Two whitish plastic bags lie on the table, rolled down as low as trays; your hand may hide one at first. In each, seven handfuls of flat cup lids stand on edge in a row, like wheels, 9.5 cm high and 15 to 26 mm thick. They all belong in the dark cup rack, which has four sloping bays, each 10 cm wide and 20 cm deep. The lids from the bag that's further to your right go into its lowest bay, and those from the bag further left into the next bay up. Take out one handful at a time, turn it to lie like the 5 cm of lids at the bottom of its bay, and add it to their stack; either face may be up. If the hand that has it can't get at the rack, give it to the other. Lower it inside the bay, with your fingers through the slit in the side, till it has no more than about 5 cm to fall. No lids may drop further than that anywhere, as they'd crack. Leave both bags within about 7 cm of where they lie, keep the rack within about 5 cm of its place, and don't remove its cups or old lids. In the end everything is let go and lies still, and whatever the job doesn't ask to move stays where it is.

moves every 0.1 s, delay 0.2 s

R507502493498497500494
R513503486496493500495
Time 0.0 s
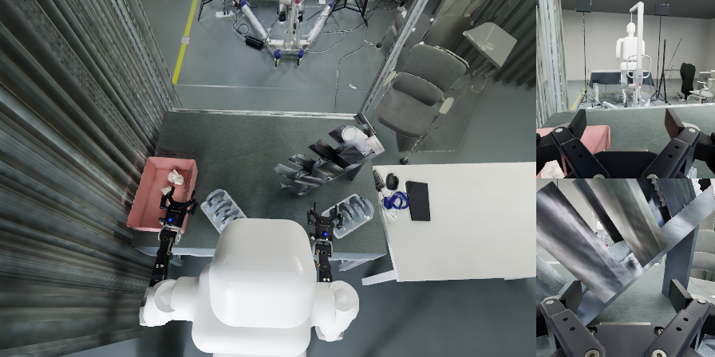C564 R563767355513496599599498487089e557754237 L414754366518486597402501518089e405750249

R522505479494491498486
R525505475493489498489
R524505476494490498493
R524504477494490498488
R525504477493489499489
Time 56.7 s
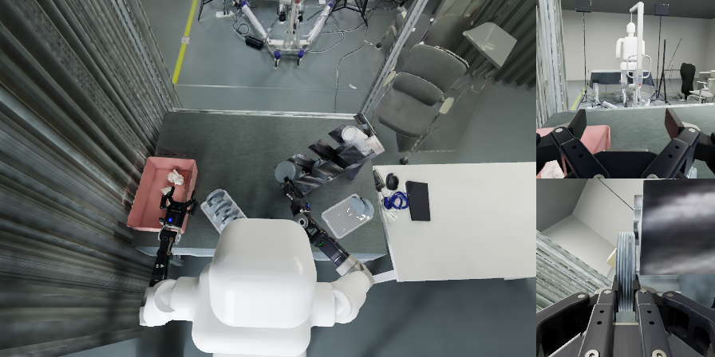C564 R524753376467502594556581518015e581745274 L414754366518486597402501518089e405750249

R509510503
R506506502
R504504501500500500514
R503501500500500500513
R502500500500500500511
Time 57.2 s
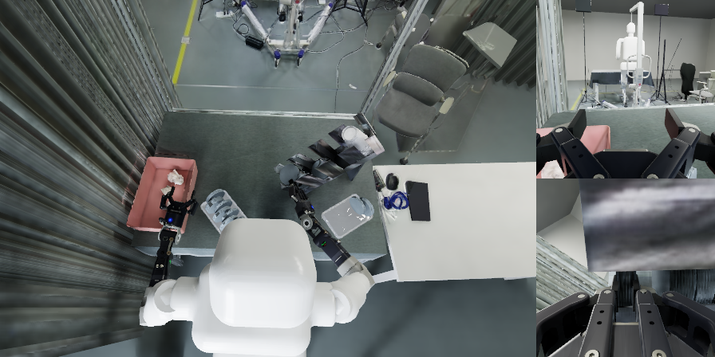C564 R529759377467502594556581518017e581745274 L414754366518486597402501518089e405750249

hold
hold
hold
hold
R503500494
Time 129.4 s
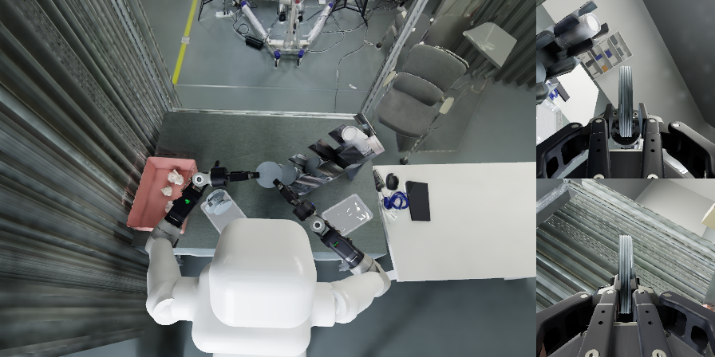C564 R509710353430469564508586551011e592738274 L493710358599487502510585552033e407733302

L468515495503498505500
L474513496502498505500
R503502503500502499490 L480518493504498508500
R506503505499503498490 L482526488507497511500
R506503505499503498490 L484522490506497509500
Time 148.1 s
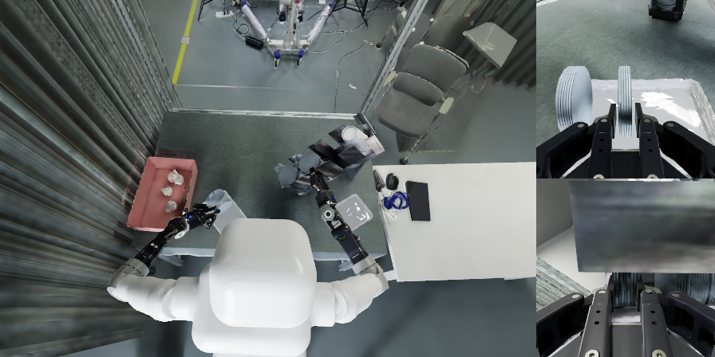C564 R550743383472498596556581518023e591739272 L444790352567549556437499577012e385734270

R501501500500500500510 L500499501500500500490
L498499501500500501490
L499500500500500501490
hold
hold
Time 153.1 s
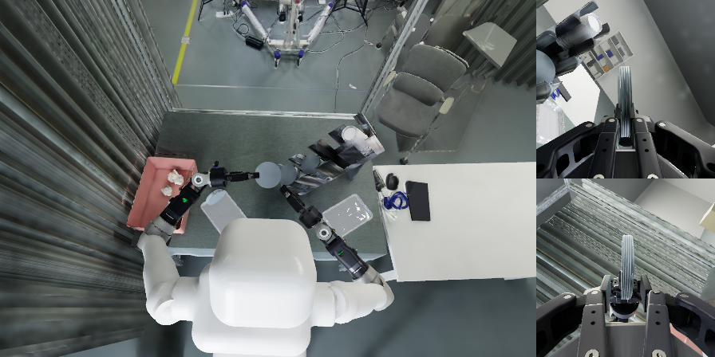C564 R515713347431469565509585551034e593740264 L493711358599487503509584553011e404728304

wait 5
R496499503
R493497506
R489495511
R485494514
R488494510
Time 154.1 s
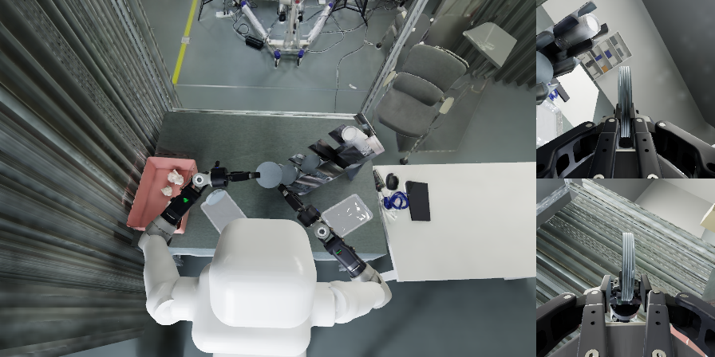C564 R512712350431469565509586551034e591741266 L493710358599487503509584553011e404728304

R494496506
R498500503500499500465
R499501501500499500465
R500501500499500500478
R500500499500500500489
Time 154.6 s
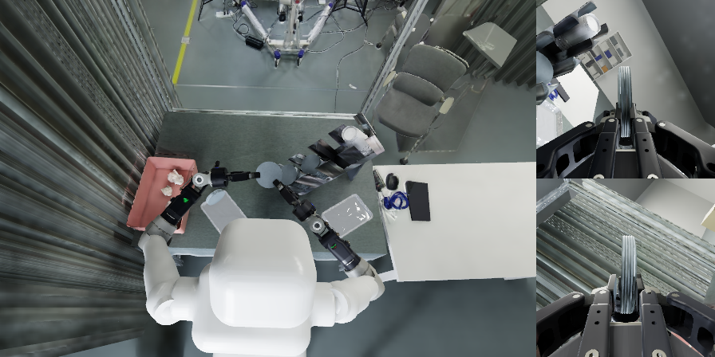C564 R509710353430469564509585551012e588742271 L493710358599487503509584553011e404728304

R500499499500499500489
R500500500500499500489
R500500500 L500500500499501500524
L500500500499501500524
L500500500500500500518
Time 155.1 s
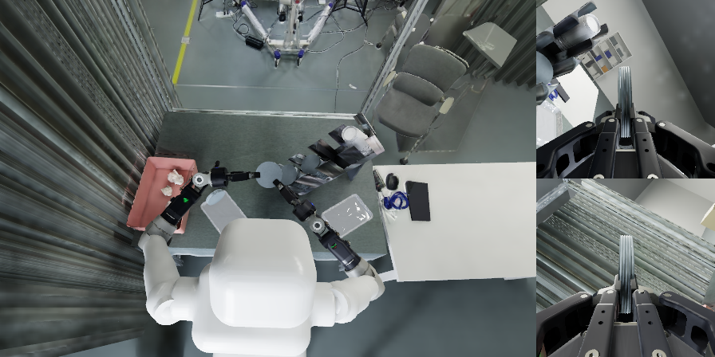C564 R509710353430469564509585551011e588742271 L493710358599487503510585552015e404728304

hold
hold
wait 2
L491502500
L483503499
L473510499501499503500
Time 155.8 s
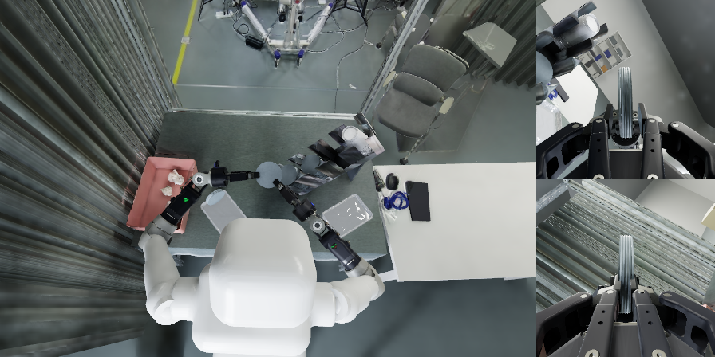C564 R509710353430469564509585551011e588742271 L492710358599487502510585552033e403728304

L469515497503498506500
L475513498503498505500
R503501502499502500490 L480519495504498508500
R506503505499503499490 L481527493506497512500
R505503505499503498490 L484523493505498510500
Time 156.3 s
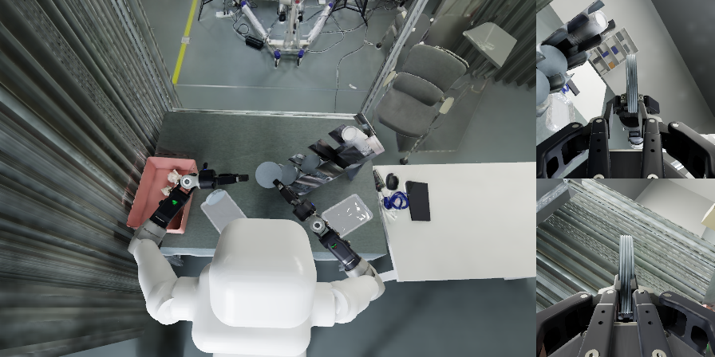C564 R509710353430469565509586551011e588742271 L480717356600495504501582557033e395727299

R508505507499504498490 L484523493505498510500
R510505508499505497490 L482528492507497513500
R509506507499505497490 L485523493505498510500e491502486
R511506509499506497490 L484522495505498510500e493503487
R515508513498508496490 L481526496507497512500
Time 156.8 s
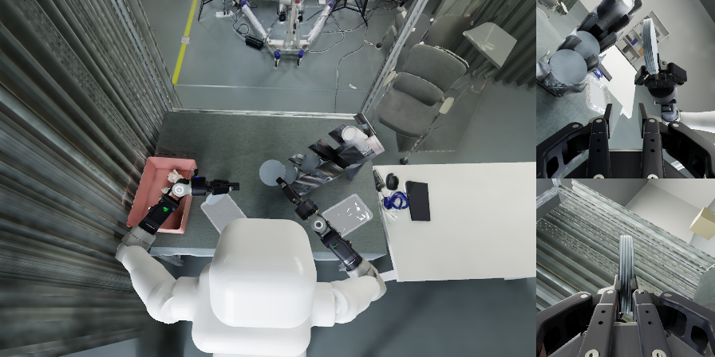C564 R513712356434473570516586548011e589741270 L472730353598515509483574566033e388725293

R513507511498506496490 L484521497505498509500
R513508510498506496490 L483521499505498510500
R515509513498508496490 L479526502507497513500
R512507511499506497490 L483519501505498509500
R512507511499506496490 L483519502505498509500
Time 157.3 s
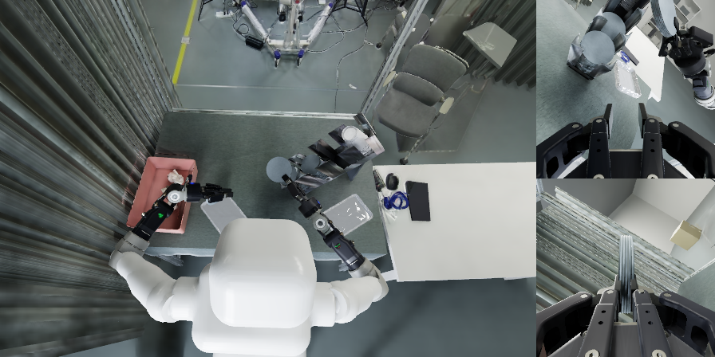C564 R519716362441480578527586542011e590740270 L463743352593534516466559573033e384725288

R516508514498508495490 L478525504507497513500
R512506511498506497490 L482519503505497510500
R512506510499506497490 L483518504505497509500
R515508513498508496490 L479524507507497512500
R512506511499507496490 L482520505505498510500
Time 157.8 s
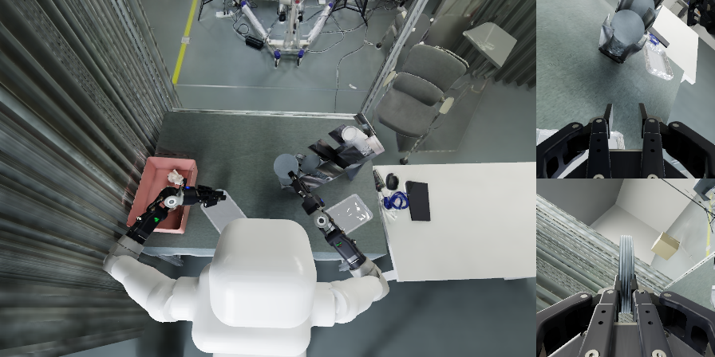C564 R525720367449486585536586536011e591740271 L455753354585548524453544577033e382724284

R512505511499506496490 L482519506505498510500
R514508514498508496490 L478523508507497512500
R512506511499507497490e495503501 L482519506505498509500
R511505510499506497490 L483518506504498509500
R512507511498506497490 L481520508506497511500
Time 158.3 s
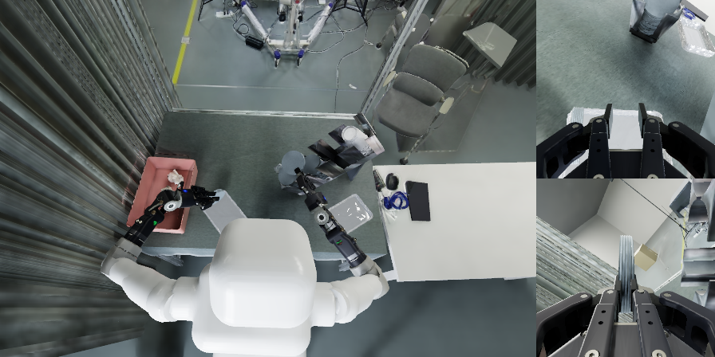C564 R531723373459492591547584529011e591739272 L445765358573560533444525579033e381724283

R511506511498506497490 L483519507505497510500
R506503507499504498490 L491511503502499505500e497494502
R505502505500503499490 L493509503502499504505e496493503
R506503506500503499490 L489509505503499506505
R506503506499503498490 L490509504502499505500
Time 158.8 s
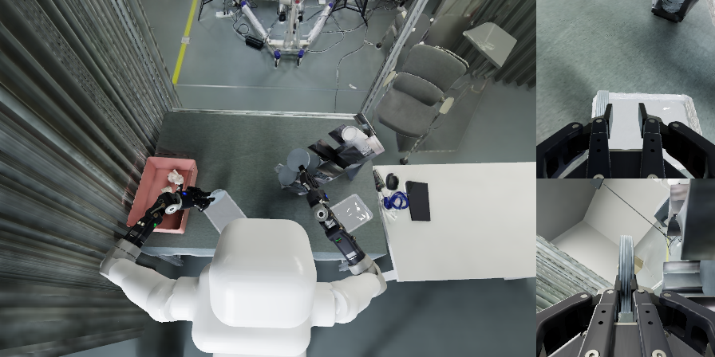C564 R536726377466496594552582522011e590740273 L439772361563566541438510578034e380724282

R504502505499503498490 L492507504502499504500
R503502504 L494506503502499503500
R503502503500502499490 L495505502501500502500
R503502503 L496506502501500502500
R502502503500502500490 L496506502502499503500
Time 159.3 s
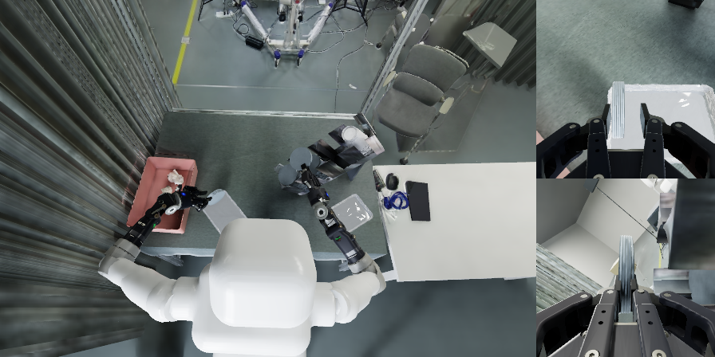C564 R538727379470498595555581519011e589740274 L434776363557569544437503578037e380723282

R502502503 L497505502501499503500e498495502
R501501502500501499490 L498504500e497494503
L497500501
L498500501
hold
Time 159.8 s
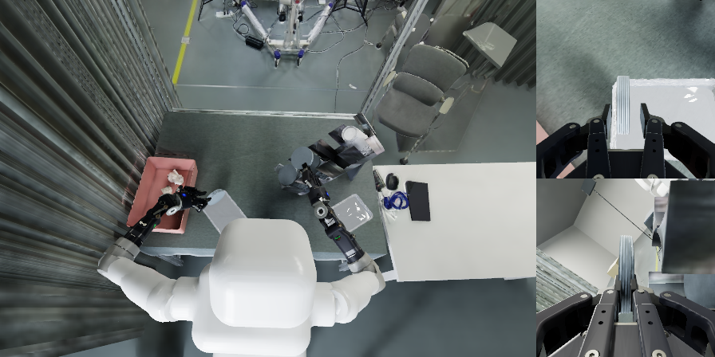C564 R539728380472499596556581518011e589740275 L433778364555570545436500577037e380722283

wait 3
R502503500 L501506501
R505506501 L502512502
R511513502 L506520503
R515518502500501500490 L507524503
R518522503 L506518502
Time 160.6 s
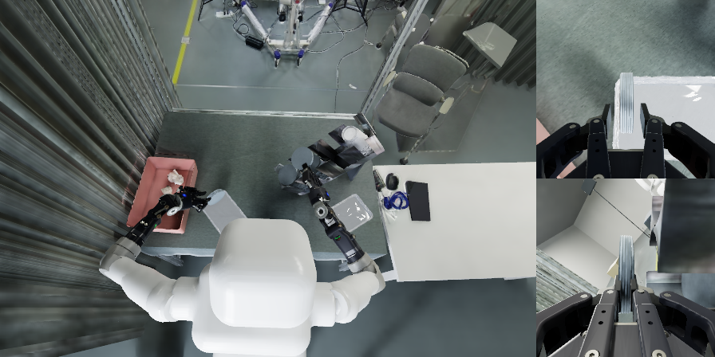C564 R540730381471498596556581518011e589740274 L433783365554570546436499577037e381723284

R518523504 L504509501
R514516503 L503503501501501500463
R508509501 L503501500501501500463
R504503501500501500514 L502501499500500499476e498495503
R503501500500501500513 L502501499500500499485e498495503
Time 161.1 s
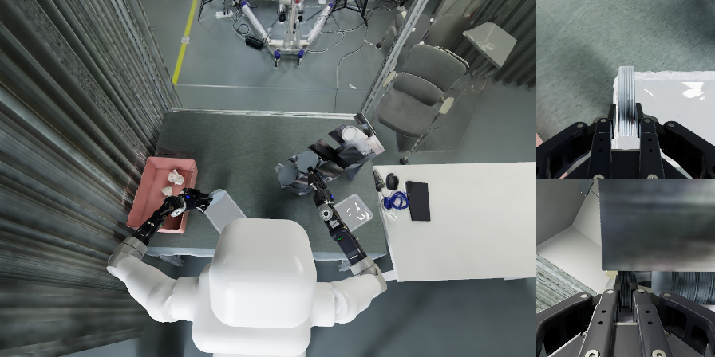C564 R547739382472498596556581518011e590740272 L434788366554570546436498577016e384726285

R502500500500500500510 L499500500500500501486
L500500500500500501486
hold
hold
hold
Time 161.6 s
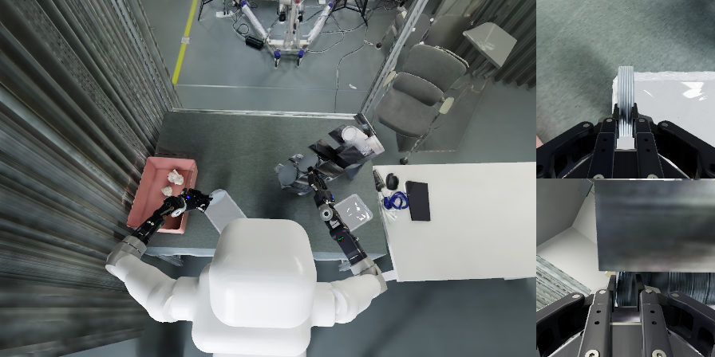C564 R547739382472498596556581517023e590740271 L435788366554570546436499577015e384725286

R501500498
R502500495
R503500489 L500494500
R505501485 L500488500
R505501485 L499475501500500499490
R504500486 L499465502
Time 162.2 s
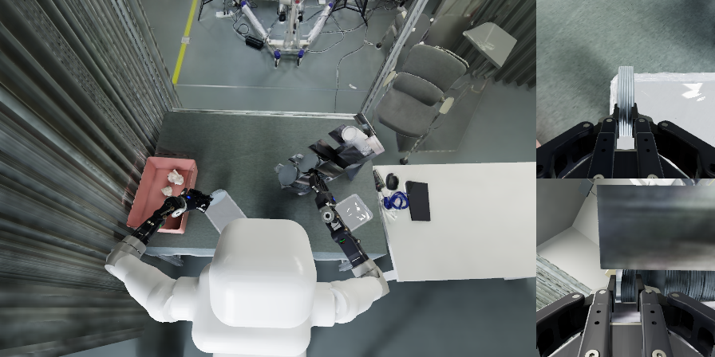C564 R549739378472498596556581518023e592739269 L436786365555570546437499577015e383724286

R504500487 L499461503
R503501492 L500476502
R501500491 L506478502498501495490
R500498486501499501500 L513472500495502491490
R501499485 L514468502496502492490
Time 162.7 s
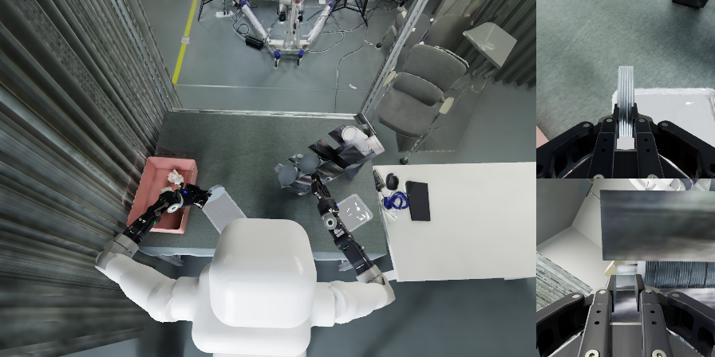C564 R550739373472498596556581518023e595738263 L437772364558569543437504577015e379719286

R494495486501496502500 L518471500495502490490
R485490486502493504500 L522471500494503487490
R487492490501495503500e498502494 L517479501496502490490e501494509
R486492491501494503505e497503495 L517479501496502490490e502495509
R482489489502493505505 L521476499493503488490
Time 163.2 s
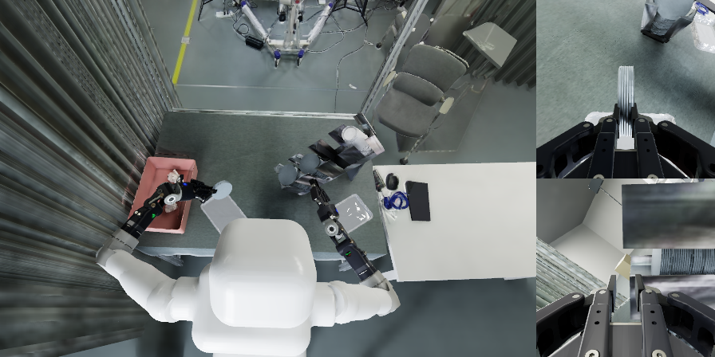C564 R546736366466495594552582523023e596737259 L447758364572560534443524579015e380717289

R486491492501495504500 L517480500496502491490
R485491492501494504500 L518480500496502490490
R481489490502492504500 L523475499493502487490
R485491492502494503500 L518480501496502490490
R486490492502494504500 L518480500496502490490
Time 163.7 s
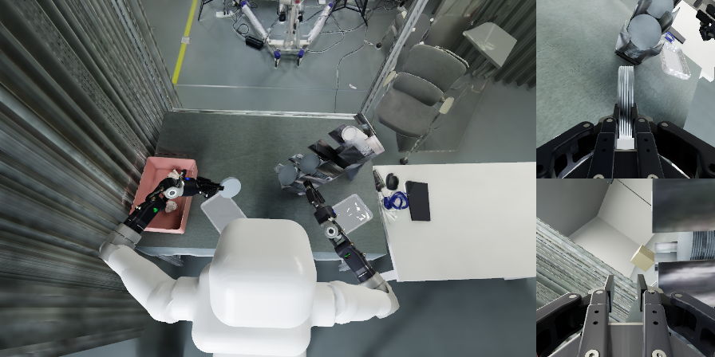C564 R539731361455489589543585532027e596738258 L457747362585548524453545576015e382716293

R482488489502492505500 L523476499493503488490
R485490491501494503500 L519480500496502491490
R485490492502494503506 L518480500496502490490
R482488490502493505506 L523475498493502487490
R486490492501494504500 L519481500495502490490
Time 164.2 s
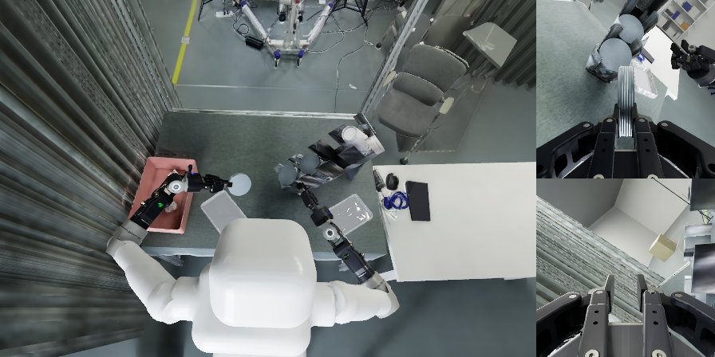C564 R532726357446484583534585539029e595738258 L466737361593534516466560572015e386718297

R485489492502494504500 L519481499496502490490
R482486490502493504500 L524476498494502487490
R485489492501494504500 L520480498495502490490
R486488492502494504500 L520480499495503490490e515511506
R483487490502492504500 L523476498494503487490e518513507
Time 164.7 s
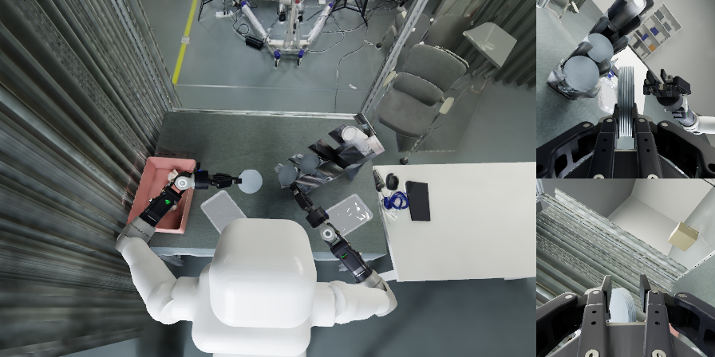C564 R524720353439478576524586545033e594739260 L477726360598516510481573565015e391721300

R486488492502494504500 L520482498495502489490
R489490494502495503505 L516486498496501492490
R489491494501495503505 L516484499496501492490
R490491495501496503500 L515485498496502492490
R491492495501497502500 L512488499497501493490
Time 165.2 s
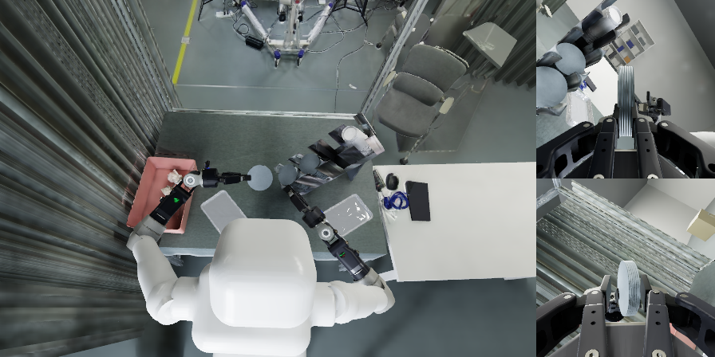C564 R518716349432472568514586549037e593740261 L486717359600500505497581558015e397724303

R494495497 L507493500498500496490
R496497498500498501500 L506494500499501497490
R497498498 L506494500499501497490
R497498499e495504499 L506493500499500497490
R497498499501499501500e495504499 L505493500499500497490
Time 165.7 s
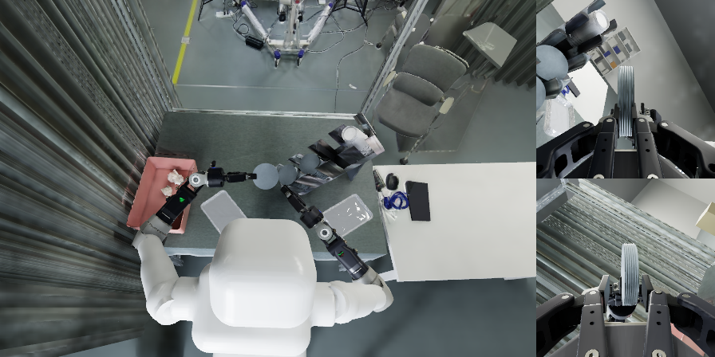C564 R516714348431470566511586550037e592740263 L491713358600492503505584555015e401726304

R498498498 L505494499498501497490
R498499499 L505494500498501497490
R498498499500499501500 L505494500499500497490
R498498499 L503496500
R498499499 L501498500
